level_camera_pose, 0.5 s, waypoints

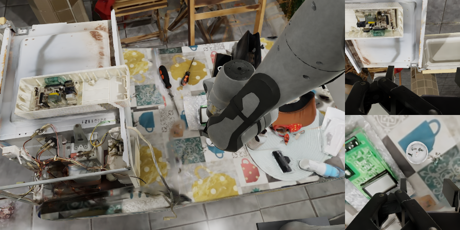R 167 788 352, -1 100 2, -49 1 -87, 57. L -416 322 251, -3 87 49, -100 2 -9, 89. Camera 904, 4 89 45, 100 -4 0
R542697338499600502451501413057 L396580313497587549400502491089

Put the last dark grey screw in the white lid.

R542679335500600500450500413089 L396581313497587549400502491089
